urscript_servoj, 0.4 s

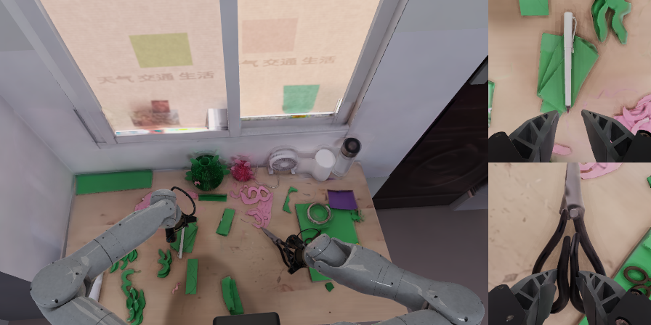R joints -21 -12 -7 -131 87 49 -20, 308 -188 50, 25 23 -94, 67 -74 -1, 25. L joints -1 -36 17 -100 32 -41 -59, 446 213 81, 17 -1 -98, 6 100 0, 25. Camera 20 5 1246, 50 -3 -87, -6 -100 0
servoj([-0.3678, -0.2078, -0.1297, -2.2799, 1.5216, 0.8515, -0.3422]) # right
rq_move(175) # right
servoj([-0.0220, -0.6243, 0.2957, -1.7472, 0.5588, -0.7132, -1.0288]) # left
rq_move(175) # left

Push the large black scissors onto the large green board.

servoj([-0.2408, -0.1945, -0.2232, -2.2998, 1.5535, 0.8549, -0.3474]) # right
rq_move(255) # right
servoj([-0.0220, -0.6236, 0.2960, -1.7565, 0.5605, -0.7117, -1.0293]) # left
rq_move(173) # left
